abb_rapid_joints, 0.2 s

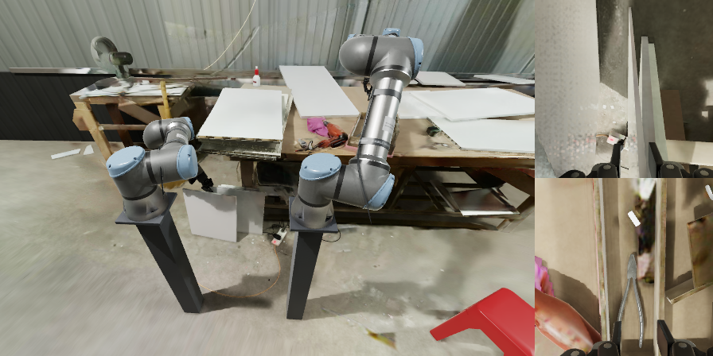R joints -109 -135 -47 -88 90 5, 705 -690 1053, -1 0 -100, -41 -91 1, 33. L joints -69 -189 -52 -53 66 -61, 651 294 362, -19 -51 -84, 98 -11 -16, 27. Camera -571 -171 1483, 78 4 -62, 5 -100 0
T_ROB_R: MoveAbsJ [-108.9,-135.0,-47.1,-88.2,89.8,5.2], vmax, fine, tool0;
T_ROB_R: g_MoveTo 33.1;
T_ROB_L: MoveAbsJ [-69.1,-189.3,-51.5,-52.9,65.9,-60.7], vmax, fine, tool0;
T_ROB_L: g_MoveTo 26.8;

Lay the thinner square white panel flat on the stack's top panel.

T_ROB_R: g_MoveTo 32.7;
T_ROB_L: MoveAbsJ [-69.3,-188.9,-52.0,-52.4,65.8,-60.9], vmax, fine, tool0;
T_ROB_L: g_MoveTo 24.4;
